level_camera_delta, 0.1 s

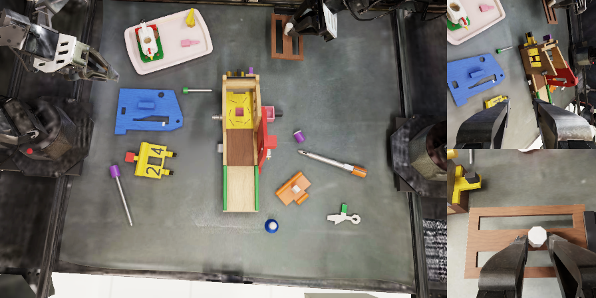R 165 773 510, -76 65 -4, 5 12 99, 15. L -224 619 305, 67 74 3, 73 -64 -26, 28. Camera 863, 0 97 25, 100 0 0

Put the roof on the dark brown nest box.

R483444485483503510485 L501510502498501504501
